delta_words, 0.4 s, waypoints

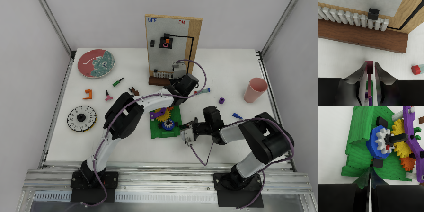R 99 935 414, -86 49 16, -22 -62 75, 2. L 81 893 617, -4 52 85, 100 -2 6, 14. Camera 962, -1 87 50, 100 1 0

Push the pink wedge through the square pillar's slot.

R right 13 down 24 near 13 tipnear 5 cw 2 tipright 4 open 1 L left 5 near 5 tipnear 2 close 14
